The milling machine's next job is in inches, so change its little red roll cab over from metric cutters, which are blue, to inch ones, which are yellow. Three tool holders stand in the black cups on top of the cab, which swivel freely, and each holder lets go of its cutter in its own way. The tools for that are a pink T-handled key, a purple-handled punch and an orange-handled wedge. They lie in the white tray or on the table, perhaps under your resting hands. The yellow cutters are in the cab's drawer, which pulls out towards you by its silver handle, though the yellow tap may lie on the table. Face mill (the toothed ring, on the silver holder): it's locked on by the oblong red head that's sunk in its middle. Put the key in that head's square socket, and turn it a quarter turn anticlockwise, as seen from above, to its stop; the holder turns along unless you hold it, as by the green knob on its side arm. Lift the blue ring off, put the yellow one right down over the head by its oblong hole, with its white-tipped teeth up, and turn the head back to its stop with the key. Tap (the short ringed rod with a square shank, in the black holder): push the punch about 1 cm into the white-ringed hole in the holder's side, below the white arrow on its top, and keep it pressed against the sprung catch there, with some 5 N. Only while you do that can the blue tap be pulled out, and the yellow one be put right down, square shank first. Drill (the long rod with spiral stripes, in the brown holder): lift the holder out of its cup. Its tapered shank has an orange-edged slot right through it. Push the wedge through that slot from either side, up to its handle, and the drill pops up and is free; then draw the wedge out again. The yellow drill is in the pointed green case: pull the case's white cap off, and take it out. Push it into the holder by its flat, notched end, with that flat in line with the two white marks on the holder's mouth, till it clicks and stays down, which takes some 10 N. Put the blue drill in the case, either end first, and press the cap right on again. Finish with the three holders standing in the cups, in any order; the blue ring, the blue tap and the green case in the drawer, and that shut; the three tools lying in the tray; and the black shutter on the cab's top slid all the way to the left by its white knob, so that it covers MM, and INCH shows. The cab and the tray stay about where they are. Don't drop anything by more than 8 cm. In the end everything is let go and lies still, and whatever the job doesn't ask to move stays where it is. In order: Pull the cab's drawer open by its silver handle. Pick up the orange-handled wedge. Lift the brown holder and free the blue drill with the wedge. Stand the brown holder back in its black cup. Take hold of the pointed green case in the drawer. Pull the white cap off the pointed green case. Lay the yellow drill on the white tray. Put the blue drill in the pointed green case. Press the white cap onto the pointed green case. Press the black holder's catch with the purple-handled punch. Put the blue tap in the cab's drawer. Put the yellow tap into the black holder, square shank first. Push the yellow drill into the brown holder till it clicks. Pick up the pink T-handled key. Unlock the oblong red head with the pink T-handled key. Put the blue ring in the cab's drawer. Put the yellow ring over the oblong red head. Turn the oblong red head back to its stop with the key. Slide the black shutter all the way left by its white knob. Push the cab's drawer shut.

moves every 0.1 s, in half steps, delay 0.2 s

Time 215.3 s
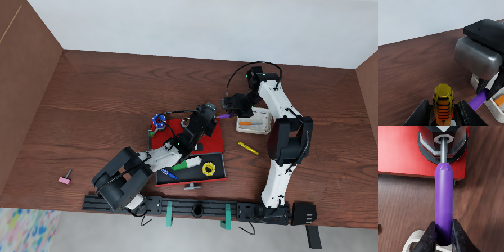C568 R551715352458591494483498598013 L528697348551530580585494448015

L500506498
hold
hold
hold
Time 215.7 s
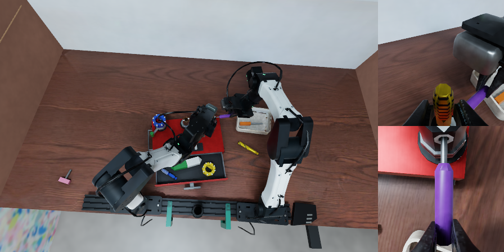C568 R551715352458591494483498598013 L528698347552530580585495447015

hold
R498500498 L500504500
R496500498 L502506500498500498490
R496500498498498502490 L500510502
R494500496 L498510504
R494500500 L498510504496500498490
R494500500 L498512504
R494500500 L498510504494500500490
